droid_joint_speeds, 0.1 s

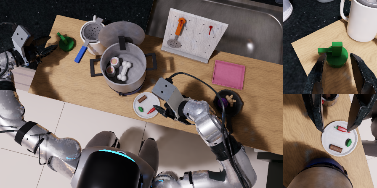R joints -102 -82 70 -24 88 57 34, 243 -57 102, 19 65 -74, -97 25 -3, 36. L joints -57 88 -88 47 -103 -12 -68, 337 348 89, 80 -49 -35, -52 -85 1, 36. Camera 66 -52 848, 24 7 -97, 29 -96 0

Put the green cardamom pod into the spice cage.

[0.77, -0.06, 0.02, -0.86, 0.32, -0.97, -1.19, 0.63, 0.00, 0.00, 0.00, 0.00, 0.00, 0.00, 0.00, 0.53]
